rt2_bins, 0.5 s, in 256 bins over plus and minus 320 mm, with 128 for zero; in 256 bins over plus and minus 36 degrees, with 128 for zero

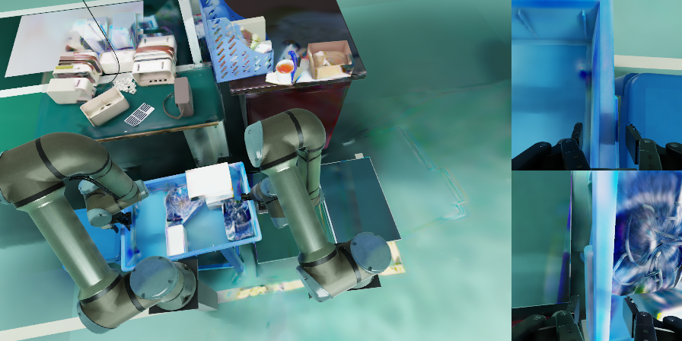R 384 12 -234, 26 27 -93, -11 96 25, 49. L 302 602 -236, -27 -3 -96, -11 99 0, 49. Camera -151 20 1089, 45 -3 -89, -11 -99 -2

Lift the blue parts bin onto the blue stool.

0 125 124 158 128 128 128 112 131 128 158 128 128 128 113
